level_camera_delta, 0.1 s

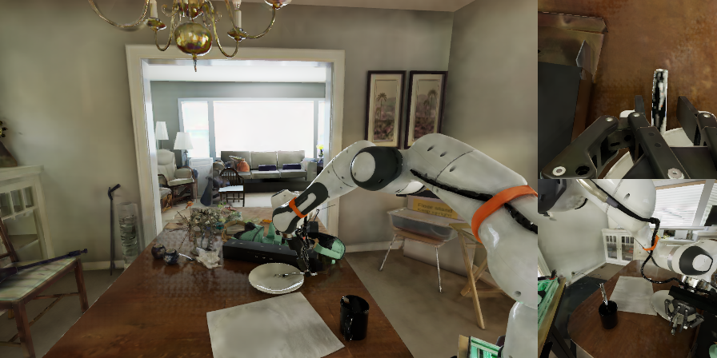R 158 564 970, 36 93 -7, -17 -1 -99, 37. Camera 605, 0 18 98, 100 0 0

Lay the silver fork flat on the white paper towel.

R498507501501501502463
